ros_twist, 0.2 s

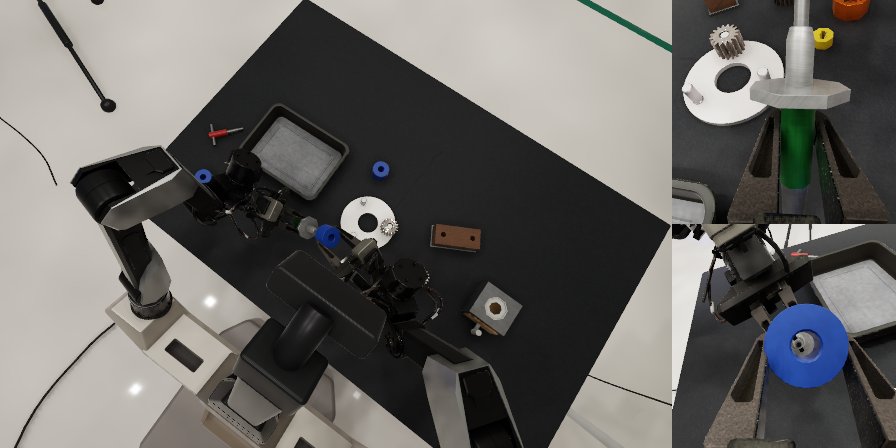R 299 65 177, 16 98 -15, 96 -19 -20, 43. L 298 134 105, 23 -90 -36, -97 -18 -16, 18. Camera 208 -21 855, 18 13 -98, 59 -80 0

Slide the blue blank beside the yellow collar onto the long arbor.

right_twist: {linear: {x: 0.000, y: 0.003, z: -0.001}, angular: {x: 0.00, y: 0.00, z: 0.00}}
right_gripper: {position: 0.000}
left_twist: {linear: {x: 0.000, y: 0.000, z: 0.000}, angular: {x: 0.00, y: 0.00, z: 0.00}}
left_gripper: {position: 0.000}
